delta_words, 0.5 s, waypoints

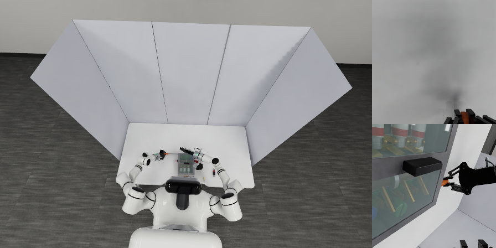R -14 1325 521, -77 40 50, -57 -78 -26, 22. L -176 1467 527, 34 82 47, 0 -50 87, 14. Camera 1504, 1 87 50, 100 -1 0

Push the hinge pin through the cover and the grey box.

R right 0 close 1 L right 60 up 1 near 1 cw 1 close 14
